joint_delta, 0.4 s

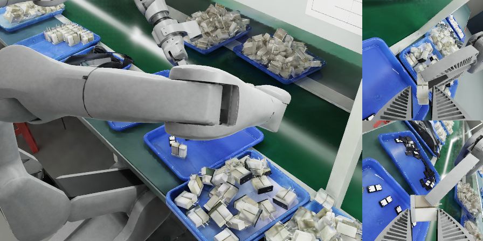R joints 30 -62 -148 -90 14 40 10, 551 -116 192, 30 77 -56, 61 30 73, 43. L joints 3 27 86 -56 -84 60 -49, 554 -76 198, -11 -81 -58, -59 -41 69, 33. Camera -121 -813 910, 49 59 -64, 77 -64 -1

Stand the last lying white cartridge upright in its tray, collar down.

R500500500500500500500494 L493496524502473484506502
